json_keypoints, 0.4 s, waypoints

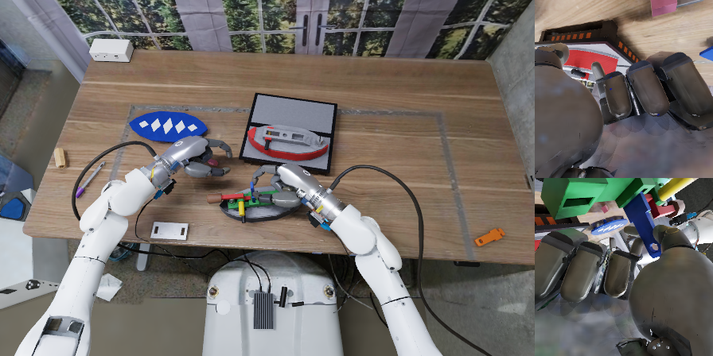R 432 33 127, -7 86 -50, -100 -8 -1, 16, tips -63 -151 225, -63 -177 225, -31 -144 132, -12 -150 119, 3 -158 114. L 522 112 96, -3 -68 -74, 100 -6 2, 32, tips -68 144 222, -67 186 222, -29 146 128, -12 151 120, 5 160 111. Camera 121 -9 855, 42 1 -91, 0 -100 -2
{"right": {"points": [440.0, -70.0, 187.9, 449.9, 34.8, 127.6, 414.2, 31.9, 127.4], "thumb": [-63.2, -150.6, 224.7], "index": [-62.6, -177.0, 225.5], "middle": [-31.1, -144.4, 131.7], "ring": [-12.2, -150.1, 119.5], "little": [2.7, -158.0, 114.4]}, "left": {"points": [526.0, 193.6, 184.6, 548.2, 110.8, 96.8, 496.7, 114.1, 95.8], "thumb": [-68.0, 144.1, 221.5], "index": [-67.3, 186.2, 222.4], "middle": [-29.2, 145.9, 128.5], "ring": [-11.6, 151.3, 120.4], "little": [4.6, 160.3, 111.3]}}

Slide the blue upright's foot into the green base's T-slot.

{"right": {"points": [431.4, -70.9, 187.6, 434.7, 33.4, 127.5, 414.7, 32.0, 127.3], "index": [-62.6, -176.9, 225.4], "ring": [-12.2, -150.1, 119.6]}, "left": {"points": [525.9, 192.4, 184.9, 547.3, 109.6, 97.0, 497.0, 112.9, 96.2], "thumb": [-68.6, 143.4, 221.7], "index": [-67.1, 185.6, 222.3], "ring": [-11.5, 151.3, 120.5]}}
